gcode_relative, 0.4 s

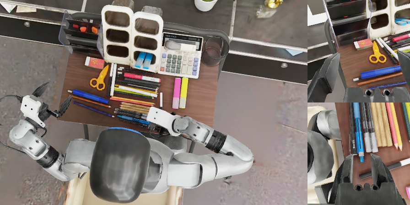R 137 -39 47, 5 65 -76, 98 -16 -8, 26. L 174 282 170, 90 -33 -28, -34 -94 3, 84. Camera 46 -43 1014, 17 2 -99, 16 -99 1

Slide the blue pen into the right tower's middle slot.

T1 G91 G1 X-0.4 Y-7.5 Z-25.9 A4.0 B-2.6 C3.5 S18.1
